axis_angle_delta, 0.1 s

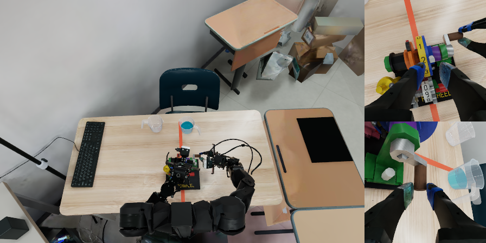R 356 -106 80, 43 78 -46, 76 -4 64, 17. L 301 -19 165, 60 -15 -79, -25 -97 -1, 20. Camera -87 -10 1242, 50 0 -87, -3 -100 -2

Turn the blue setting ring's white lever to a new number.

right rotation: 0.50 0.18 -0.85 0.1; gripper: 0.3
left position: 0.6 -0.2 -0.6; rotation: 0.05 1.00 -0.07 0.8; gripper: 1.8
